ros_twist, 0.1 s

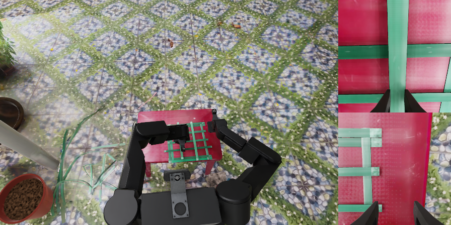R 489 -287 99, 35 0 -94, 0 -100 0, 35. L 439 -72 28, -4 2 -100, 1 100 2, 13. Camera -86 28 1245, 53 -3 -85, -9 -100 -2

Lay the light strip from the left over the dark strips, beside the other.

right_twist: {linear: {x: 0.000, y: 0.000, z: 0.000}, angular: {x: 0.00, y: 0.00, z: 0.00}}
right_gripper: {position: 0.036}
left_twist: {linear: {x: 0.002, y: 0.008, z: -0.005}, angular: {x: -0.01, y: -0.04, z: -0.03}}
left_gripper: {position: 0.000}
